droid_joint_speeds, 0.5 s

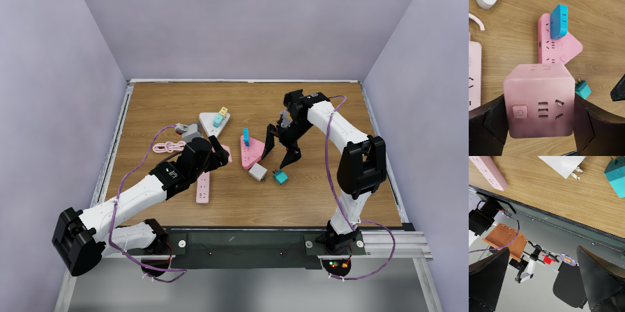R joints 19 106 91 -76 -35 27, 258 -96 148, -24 53 -81, -21 -85 -49, 77. L joints -46 61 44 -16 -21 -51, 263 92 174, 79 -31 -53, 3 -85 53, 60. Camera -155 34 940, 48 0 -88, 0 -100 0

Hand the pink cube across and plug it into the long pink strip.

[0.14, -0.23, -0.33, 0.32, 0.37, -0.36, 0.05, 0.18, 0.29, 0.34, -0.58, -0.01, 0.38, 0.77]
